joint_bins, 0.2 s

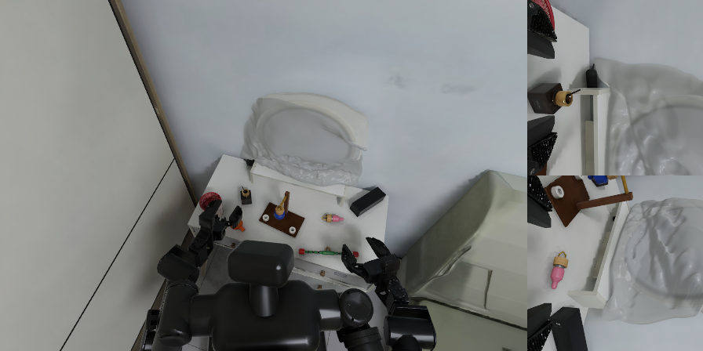R joints 81 -10 -58 -160 -55 8 23, 266 -327 142, 93 27 -27, 27 -96 -2, 82. L joints 10 22 4 -158 37 62 9, 440 130 125, 90 -36 -25, -37 -93 0, 65. Camera -157 -5 1175, 57 0 -82, -3 -100 -2

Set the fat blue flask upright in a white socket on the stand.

128 128 128 128 128 128 128 255 130 137 114 129 129 116 129 202
